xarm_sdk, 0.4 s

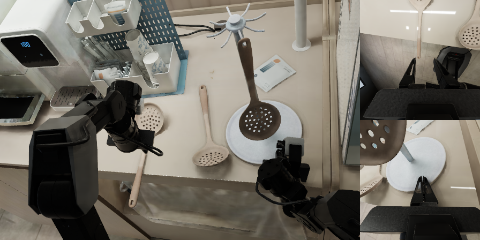R 435 91 23, 85 25 -46, 12 -95 -30, 0. L 342 416 178, 14 28 -95, 10 -96 -27, 41. Camera -5 4 871, 50 36 -79, 22 -93 -29
right.set_servo_cartesian([435.1, 90.8, 22.8, -146.2, -56.8, -22.1])
right.set_gripper_position(0)
left.set_servo_cartesian([342.1, 415.7, 178.3, -163.9, -9.1, 3.1])
left.set_gripper_position(378)

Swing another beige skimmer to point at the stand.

right.set_servo_cartesian([428.6, 79.5, -2.8, -153.8, -55.3, -15.8])
left.set_servo_cartesian([329.4, 477.3, 75.7, -179.3, 0.2, 4.2])
left.set_gripper_position(445)
